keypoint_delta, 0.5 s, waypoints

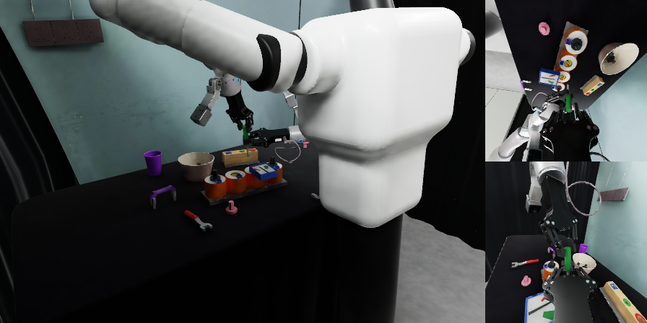R 8 345 1011, -99 8 -9, -10 -20 97, 14. L 2 300 998, 26 89 39, -75 -7 65, 30. Camera 525, 0 39 92, 100 1 0

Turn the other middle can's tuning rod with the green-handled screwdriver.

R500500500499497514502502486 L501505502524503481478499521
